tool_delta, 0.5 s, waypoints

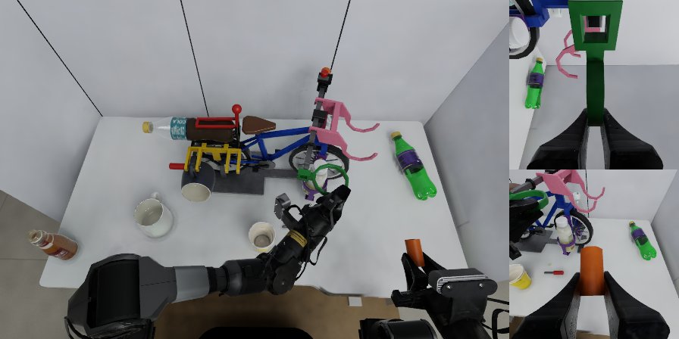R 291 556 117, -7 47 88, 100 0 8, 24. L 172 549 251, 68 -1 73, -1 -100 -1, 12. Camera 850, -1 87 49, 100 1 0

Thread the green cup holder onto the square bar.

R500500500500500500486 L499499503501498500488
